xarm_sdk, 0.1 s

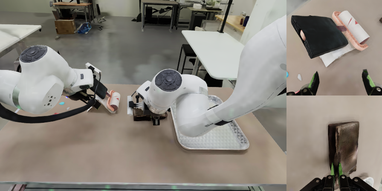R 456 -49 44, 50 4 -87, 86 8 50, 9. L 472 234 92, 47 -17 -87, -52 -85 -12, 87. Camera -71 24 560, 79 -4 -61, -1 -100 4
right.set_servo_cartesian([455.5, -48.7, 44.1, 150.2, 0.3, 94.8])
right.set_gripper_position(85)
left.set_servo_cartesian([472.4, 234.4, 92.2, -172.4, -28.9, -35.0])
left.set_gripper_position(850)

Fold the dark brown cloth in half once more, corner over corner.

right.set_servo_cartesian([452.5, -47.7, 48.0, 150.2, -0.1, 94.8])
right.set_gripper_position(443)
